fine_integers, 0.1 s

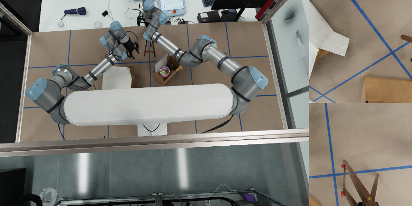R 745 -26 243, -11 1 -99, 98 -14 -11, 19. L 546 101 251, -33 -38 -86, 76 -65 0, 60. Camera -189 -24 1645, 22 0 -98, -6 -100 -1
74510,-2587,24264,-23113,-20044,1072,1938,54591,10092,25093,25823,11864,-6988,6038

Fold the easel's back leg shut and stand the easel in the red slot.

70262,-3800,28944,-24294,-18920,-1054,0,56026,7520,28352,25824,11884,-6988,6010
